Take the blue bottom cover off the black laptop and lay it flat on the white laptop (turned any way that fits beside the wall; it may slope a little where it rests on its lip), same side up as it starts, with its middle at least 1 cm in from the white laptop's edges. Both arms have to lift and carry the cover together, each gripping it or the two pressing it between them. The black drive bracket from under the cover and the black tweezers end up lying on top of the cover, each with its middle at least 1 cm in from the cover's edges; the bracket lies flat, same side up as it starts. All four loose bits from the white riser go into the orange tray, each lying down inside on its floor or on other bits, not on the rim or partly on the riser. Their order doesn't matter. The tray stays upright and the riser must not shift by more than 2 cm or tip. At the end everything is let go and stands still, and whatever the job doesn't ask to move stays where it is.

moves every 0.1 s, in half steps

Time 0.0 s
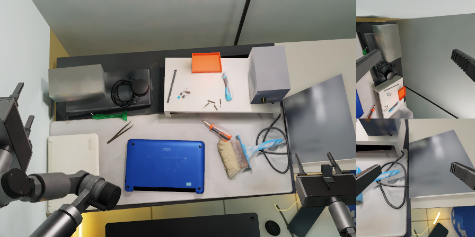C575 R598793299497563578600500504092e617773177 L400731323494561579498421561092e437743271

R481476499500500500460
R455452493500500500460
R468468496501500502460
R491494498501500502460
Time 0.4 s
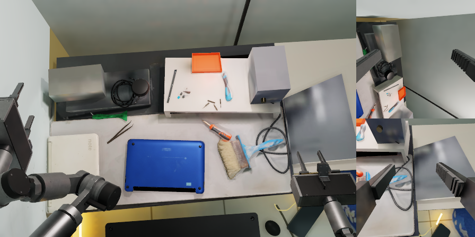C575 R592786299497562579600500504048e614777183 L400731323494561579498421561092e437743271

R497502497498498501460
R495500497498498501460
R495500497501500502472
R495502495501500502485
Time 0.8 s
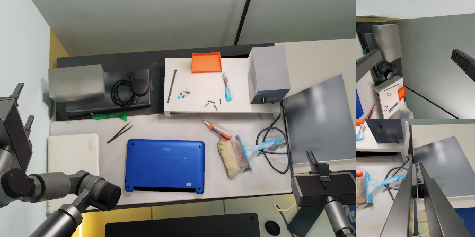C575 R593786299497562579600500504002e614777183 L400731323494561579498421561092e437743271

R497502497
hold
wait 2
L503500503499502502500e500500500
L514500515498508509500e501504498
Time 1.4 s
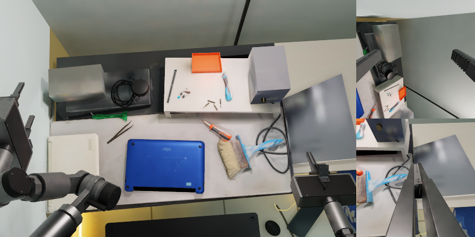C575 R592787299497562578600500504000e614777182 L400731323494561579499421561092e437743271

L530500529494516516500e501508496
L548504541491524523500e501508496
L565510551489530530500e504512493
L583522559486536535500e504514491
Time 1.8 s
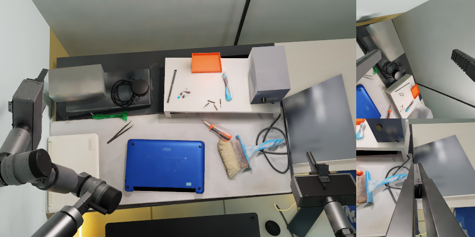C575 R592787299497562578600500504000e614777182 L410732332497565576523426564092e438745270

L602536560484544535500e503516489
L617554554482548536500e505516488
L631572544480550536500e507518486
L640592532478552535500e507518486
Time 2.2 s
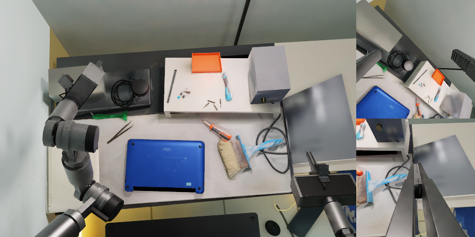C575 R592787299497562578600500504000e614777182 L440746345504576565568450554092e439750267

L640612515476554533500e507518486
L635628496473552532500e506518484
L628638475472550528500e506518484
L613642458474546525500e508518483
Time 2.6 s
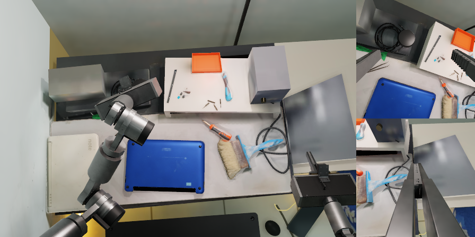C575 R592787299497562578600500504000e614777182 L466770344507587548591475532092e440753264

L595644444473542522500e508518483
L577638437472536520500e507514486
L557624433475530517500e507512488
L542606438479526514500e505512488
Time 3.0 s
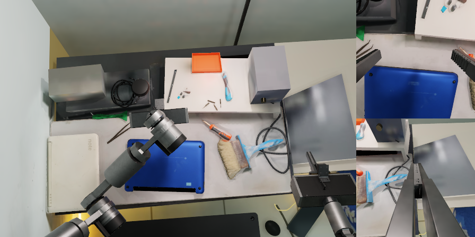C575 R592787299497562578600500504000e614777182 L484802329503596526600495505092e442757261

L529586445482520511500e506508490
L518560458487514507500e504506493
L508534475493508504500e501502498
L502512493e500500500
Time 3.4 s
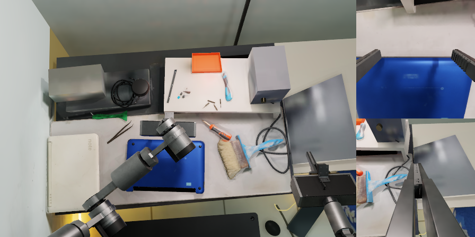C575 R592787299497562578600500504000e614777182 L488814322501598518600500496092e442758259

hold
hold
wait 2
L497518503506498500500e498516486
L494554508518498499500e490552453
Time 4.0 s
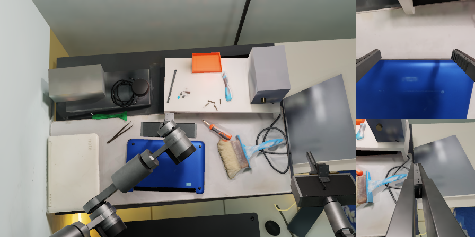C575 R592787299497562578600500504000e614777182 L488816323501597522600500497092e442761257

L494574502527500499500e485574425
L496558493523500500500e487560433
L498526492508500500500e494526469
L499506496
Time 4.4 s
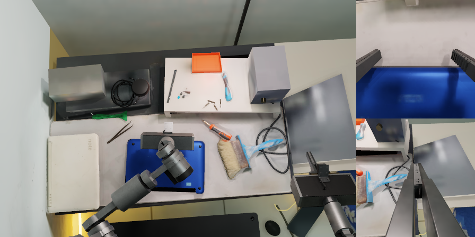C575 R592787299497562578600500504000e614777182 L487826322501594534600500497092e440770246

hold
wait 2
R488506503497498505500e499506511
R456520507494496516500e493514520
R414534512490496532500e483520531
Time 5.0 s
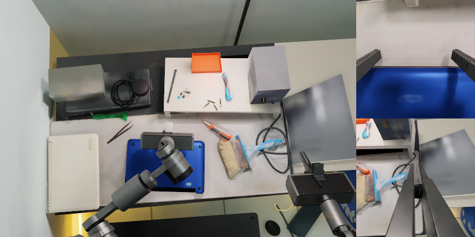C575 R588789299492564577600506506000e614778184 L487826322501594534600500497092e440770246

R372546515484492543500e475528548
R336550512480486549500e470532561
R306548503472484551500e466532575
R288542487466480550500e461532587
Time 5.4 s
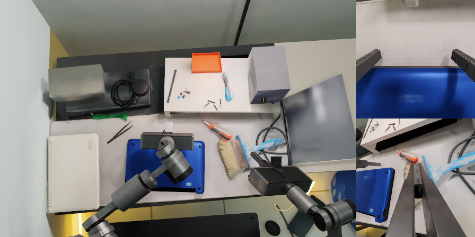C575 R547801301457568560588547509000e606785199 L487826322501594534600500497092e440770246

R283536468464476544500e461524589
R292534449462474535500e462518593
R313536433458474523500e461512597
R344540425460476513500e464504594
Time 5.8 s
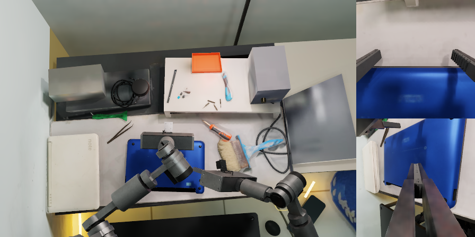C575 R508809290434568532573568506000e599789217 L487826322501594534600500497092e440770246

R378542426466478503500e469498587
R411544436472482495500e471494578
R439542448477488491500e477492564
R464534464483492492500e483492548
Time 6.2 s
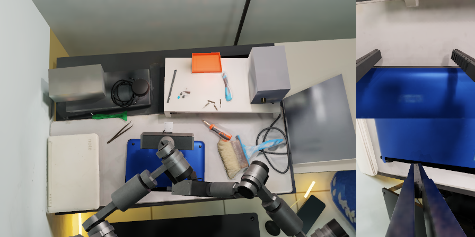C575 R486820275433574505574567498000e593788234 L487826322501594534600500497092e440770246

R483520482492494494500e491494527
R494506493e495498512
hold
hold
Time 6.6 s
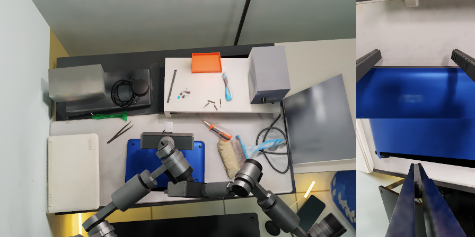C575 R485822273435576503576565498000e592787237 L487826322501594534600500497092e440770246

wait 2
R499512498
R499522498
R501522498
R501520498
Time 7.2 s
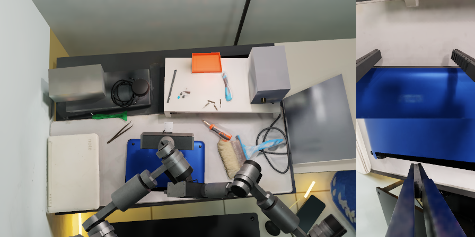C575 R484824273434575503575566499000e592787236 L487826322501594534600500497092e440770246

R501512504 L501500496
R500502508 L500500492
R499500513 L500500492
R500500516 L500500494
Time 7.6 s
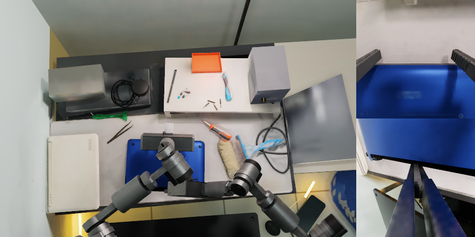C575 R485826274435576502576565498000e592787236 L488826321501594534600500496092e440771246

R500500516 L498500492
R500500516 L500500492
R500500516 L500500492
R501498518 L499502488
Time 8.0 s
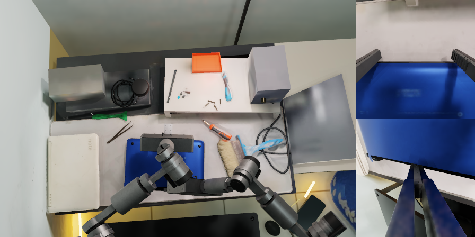C575 R484826275434575500575566498000e592787238 L487825321501593536600500497092e440772245

R502492514 L499498490
R503488512 L500494494
R495482512 L494488493
R488474509 L490482492
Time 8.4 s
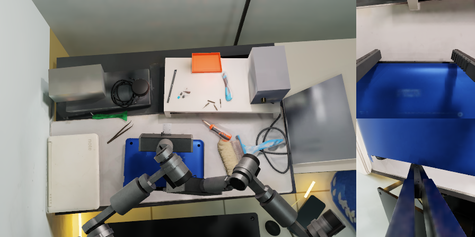C575 R483823275434576499576565498000e590786240 L486822321501593536600500497092e439772245

R475466508 L477474491
R465462509 L469466492
R480476509 L481484492
R497494511 L496500493
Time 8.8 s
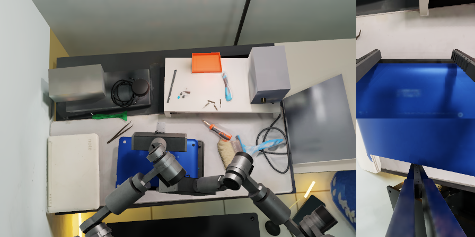C575 R478818275434575499575566498000e585785242 L482817321501593536600500496092e438772245

R501500510 L500504492
R501500510 L500504494
R501498512 L500504494
R501498512 L500504494
R501500510 L500504494
R501498510 L500504492
R490498509 L488504493
R479500506 L476504494496500501500
R474498505 L473504492494500502500
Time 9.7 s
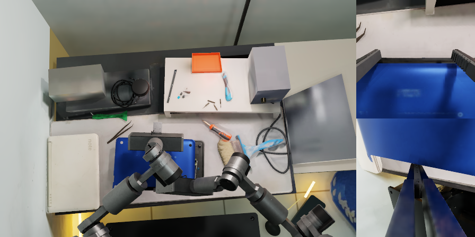C575 R475818274434576499575566498000e583785242 L478817320501594535600500497092e436773245

R476498504502500501500 L473504492494498502500
R476498504 L472504495
R476498504 L472502495494498500500
R478498502502498501500 L474504494494498500500
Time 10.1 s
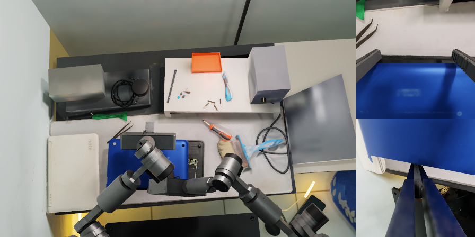C575 R470818274434575499575566499000e579784243 L472817320500595532600500498092e433774246

R476498502 L474504494
R474498505 L473502492496500501500
R474498503 L473502492494500502500
R476500504 L472502495494498502500
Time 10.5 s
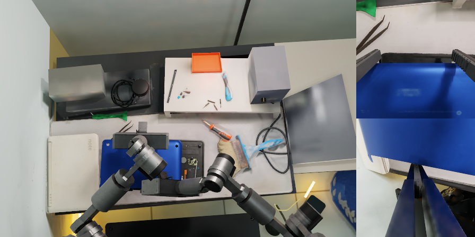C575 R465817273434575499575566499000e575783243 L468817319500595530600501499092e431775246

R476500504501498502500 L471504493
R474498503 L473504492496500501500
R474498503 L473504492
R476498502 L473502492494498502500
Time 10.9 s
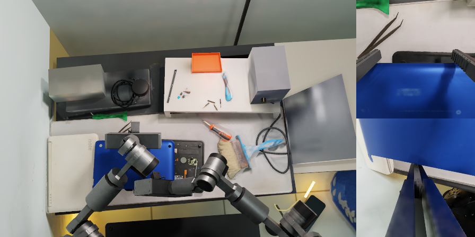C575 R459817272433574498574567500000e571782244 L461818318499596528600501500092e428776246

R476498502 L473502492494498502500
R474500505502498499500 L471502493
R474500505 L471504493496498501500
R474498503 L473504492494498502500
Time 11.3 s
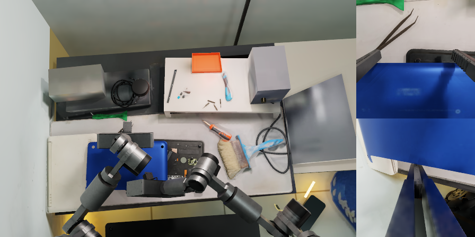C575 R454817272433574497574567501000e566780245 L455818318498597526600502501092e425776246

R476498502 L473502492
R476498502502500501500 L474502494496498501500
R474498503 L473504492494498502500
R474500505501498502500 L471502493
